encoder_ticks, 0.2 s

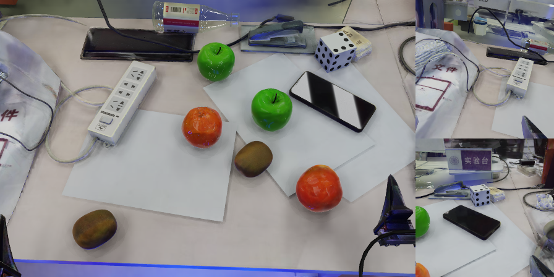R joints -2 2 0 -3 3 1, 245 -319 149, 99 -8 -13, -9 -100 -1, 84. L joints 1 1 1 -4 3 -5, 243 291 163, 99 -5 -12, -4 -99 10, 84. Camera 75 -2 602, 52 -5 -85, -10 -99 0
2023,2065,2048,2014,2079,2063,84,2058,2059,2059,2002,2086,1993,84

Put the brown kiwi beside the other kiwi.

2084,2122,2058,2045,2132,2064,84,2058,2059,2059,2002,2086,1993,84
